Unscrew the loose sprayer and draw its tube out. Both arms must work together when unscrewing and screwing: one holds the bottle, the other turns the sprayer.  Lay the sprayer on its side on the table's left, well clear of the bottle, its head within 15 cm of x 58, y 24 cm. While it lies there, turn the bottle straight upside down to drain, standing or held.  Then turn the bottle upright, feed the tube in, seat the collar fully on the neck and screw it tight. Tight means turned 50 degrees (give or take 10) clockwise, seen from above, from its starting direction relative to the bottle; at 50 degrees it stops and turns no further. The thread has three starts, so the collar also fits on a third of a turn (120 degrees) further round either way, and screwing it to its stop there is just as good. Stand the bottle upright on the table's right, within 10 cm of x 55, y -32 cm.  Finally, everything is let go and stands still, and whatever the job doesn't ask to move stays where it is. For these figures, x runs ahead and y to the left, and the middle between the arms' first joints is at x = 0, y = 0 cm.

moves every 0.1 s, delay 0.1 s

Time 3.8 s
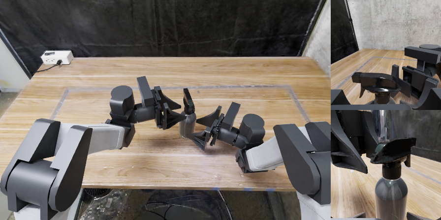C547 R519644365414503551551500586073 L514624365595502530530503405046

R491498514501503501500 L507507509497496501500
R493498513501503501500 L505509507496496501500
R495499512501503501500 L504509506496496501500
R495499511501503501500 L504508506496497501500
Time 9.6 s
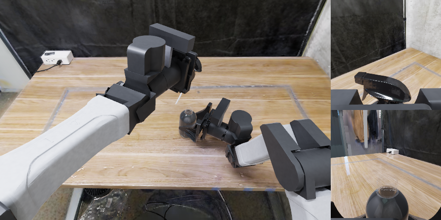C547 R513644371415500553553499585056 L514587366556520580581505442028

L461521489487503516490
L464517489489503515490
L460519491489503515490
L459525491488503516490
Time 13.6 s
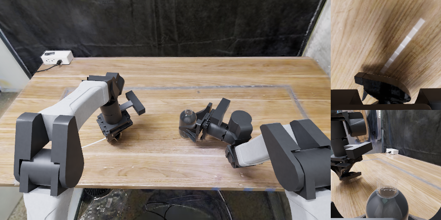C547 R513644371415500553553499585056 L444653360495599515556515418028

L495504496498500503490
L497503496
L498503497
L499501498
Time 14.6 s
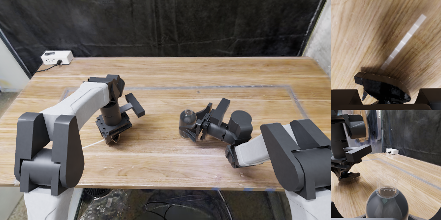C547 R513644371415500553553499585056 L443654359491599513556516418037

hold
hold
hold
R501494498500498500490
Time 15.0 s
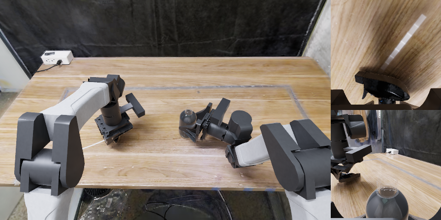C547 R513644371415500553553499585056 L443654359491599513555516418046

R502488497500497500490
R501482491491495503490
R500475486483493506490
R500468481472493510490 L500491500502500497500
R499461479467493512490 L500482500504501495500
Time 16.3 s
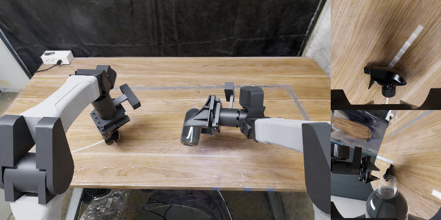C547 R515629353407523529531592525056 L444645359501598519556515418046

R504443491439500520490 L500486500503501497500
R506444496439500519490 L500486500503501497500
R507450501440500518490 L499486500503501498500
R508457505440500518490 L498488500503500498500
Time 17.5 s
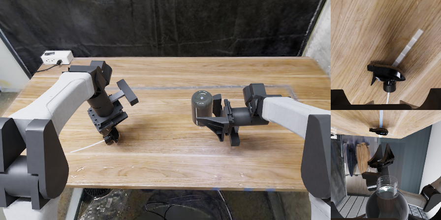C547 R520609353401510502498503400056 L444641359505597522555516418046

R503484509501499505490 L500504501
R503485507506499504490 L500504501
R503486507508499503490 L501504501
R503486507510500503490 L500504501
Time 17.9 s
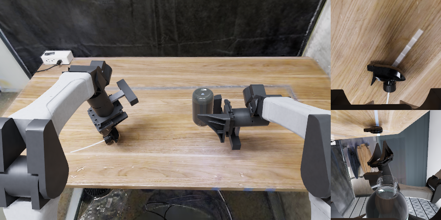C547 R520608353400508501498491400056 L444641359505597522555516418046

R502488506510500502490 L500503501
R502492504509500501490 L500503501
R501494503507500501490
R500495501505500500490
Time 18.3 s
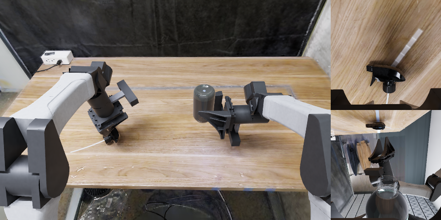C547 R521606355400505501498495400056 L444642359505598522555515418046

R500497501504500500490
R500498500
hold
hold
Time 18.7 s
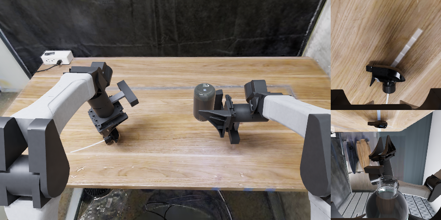C547 R521605355400505502498499400056 L444642359505598521555515418046

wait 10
R499499496510500499490
R497499492521499499490
R496501487534498498490
R495504483543498498490
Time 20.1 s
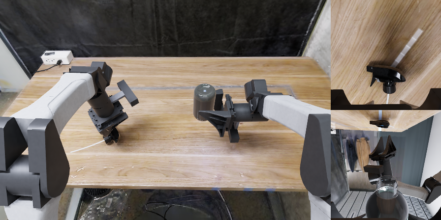C547 R521605355400505502499508400056 L444642359505597522555516418046

R494508479551498498490
R493511478557498497490
R492515480563498497490
R491517482568497497490
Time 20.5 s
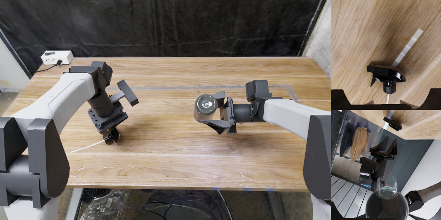C547 R521607350400505502500550414056 L444642359505597522555516418046

R489522485572497496490
R489526487574498496490
R489531491575498496490
R489533496576498497490
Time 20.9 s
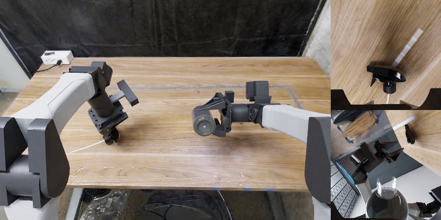C547 R520612345400505502503592461056 L444642359505597522555516418046

R489533504577498497490
R489534507577499497490
R490536512575499497490 L499506499495500501500
R490538515573500498490 L498513498490500502500
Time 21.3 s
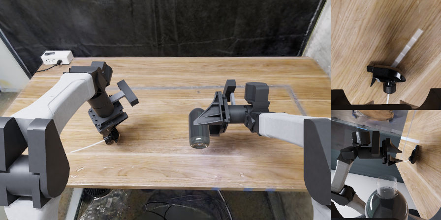C547 R518620345400504503505595531056 L444642359505597522555516418046

R490537519570500498490 L497519496484500503500
R490541520566500498490 L496525488480501503500
R490542521560500499490 L495526482479501504500
R490542519556500499490 L494523479479501504500
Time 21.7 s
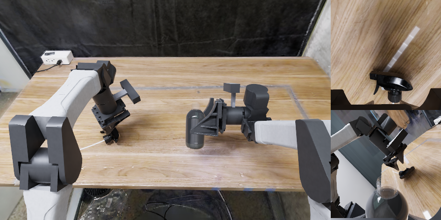C547 R516627349400503504505555583056 L444646363504599514555509417046

R490539517549501499490 L495520481484501503500
R491535515544501499490 L497519484489501502500
R491530510531501500490 L499515485492501502500
R492530505519501500490 L500513489494501502500
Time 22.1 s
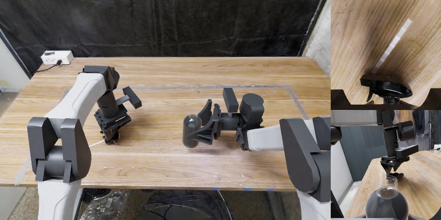C547 R515636354400501504504512599056 L444652361503600503555501417046

R493526501510501500490 L499510492496501502500
R494522499505501500490 L498510492496500502500
R494517498 L498509492496500502500
R495516497 L498508493496500501500
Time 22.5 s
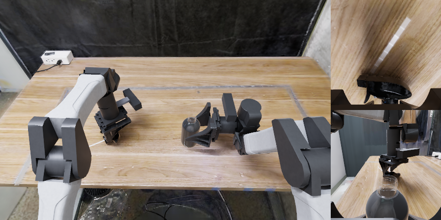C547 R514639356400500504504499600056 L443653360502600501555500417046

R495516496 L498507493496500501500
R495517496 L498507493496500501500
R495518496 L498507493497500501500
R495516496 L499506494497500501500
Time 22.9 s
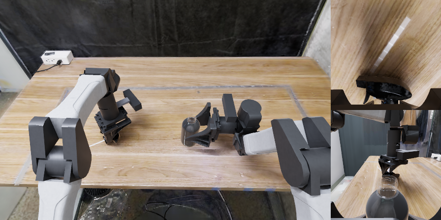C547 R514640356400500504504497600056 L443654360502600500555499417046

R497510497 L499503496
R499502499 L500498501
L500497501
L500497501
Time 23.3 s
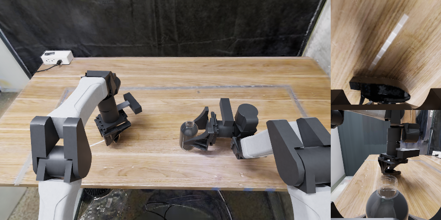C547 R513643355400500505505498600056 L443656358501600497555497417046

L500497501
L501497501
L501497501
L500497501
L500497501
L500497501
L500497501
L501497501501500500460
L500497501501500500460
L500497501501500500468
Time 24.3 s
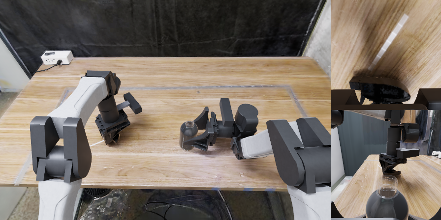C547 R513643355400500505505498600056 L443656358501600498555497417030

L501498501500500500472
L501497501500500500472
L501498501500500500472
hold
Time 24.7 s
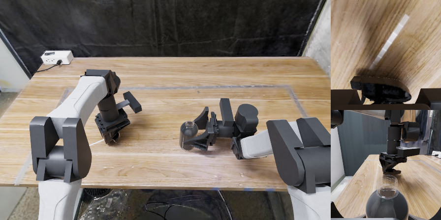C547 R513643355400500505505498600056 L443655359501600499555498417028

L500503498
L500503498
L501503498
L501488499504498496490
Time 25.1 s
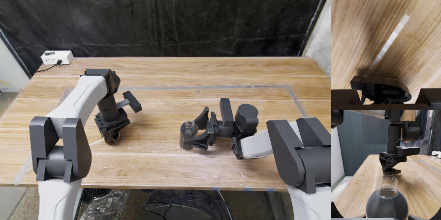C547 R513643355400500505505498600056 L443654359501600498555498417028

L501473500510496492490
L509453500517493487490
L518431506526490483490
L533421512532487480490
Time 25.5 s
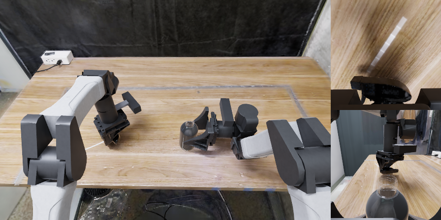C547 R513643355400500505505498600056 L444650355506600501557498418028

L546424514534486478490
L558434511532487477490
L568444509529488476490
L574447508528489475490
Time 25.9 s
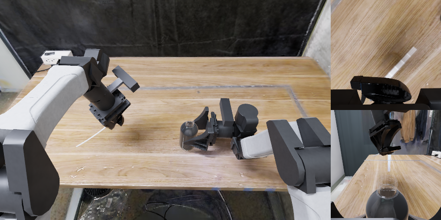C547 R513643355400500505505498600056 L455628355519592533568512427028

L572444508528488475490
L568440509529486475490
L566436509530485475490
L564435509530484475490
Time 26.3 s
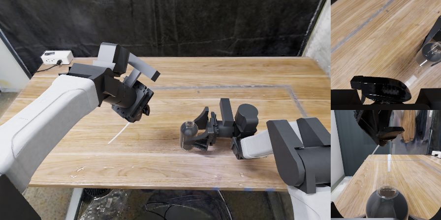C547 R513643355400500505505499600056 L478615354533577555576514436028

L562436508530483475490
L560439508530483475490
L557442507530482475490
L553450507530482475490
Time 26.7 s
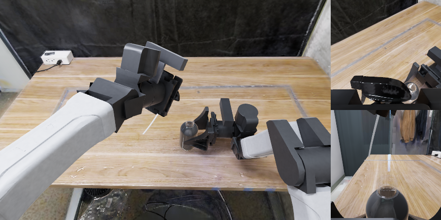C547 R513643355400500505505499600056 L501601354539552576584514448028

L549457506530481474490
L538468507528482475490
L531475508526483476490
L519481511521486480490
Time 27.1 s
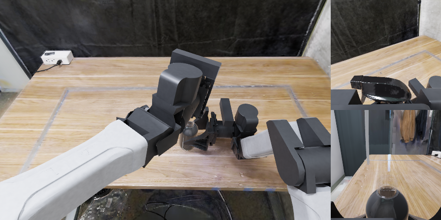C547 R513643355400500505505499600056 L520594352537524590591509460028

L511487511516488484490
L502490509510491489490
L498489506507494492490
L497491503505496494490
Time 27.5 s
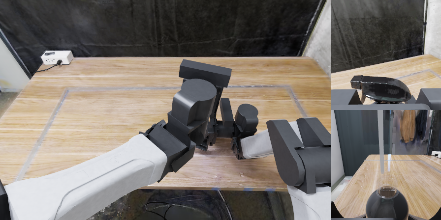C547 R513643355400500505505499600056 L525591355530508595595504470028

L498496502503498495490
L499499501502499497490
L499501500501499497490
L499502500
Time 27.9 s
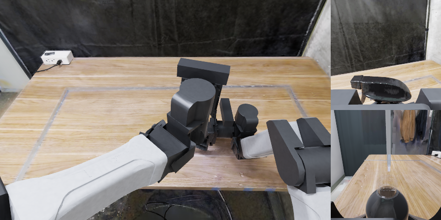C547 R513643355400500505505499600056 L524589355528504596596501472028

L499502500
hold
hold
hold
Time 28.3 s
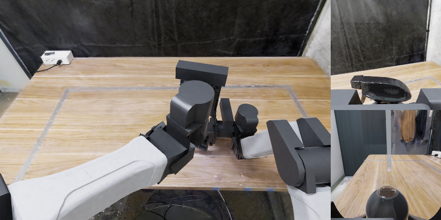C547 R513643355400500505505499600056 L524590355527503596596500473028

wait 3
L500504499
L500508499
L499512499
L499513500
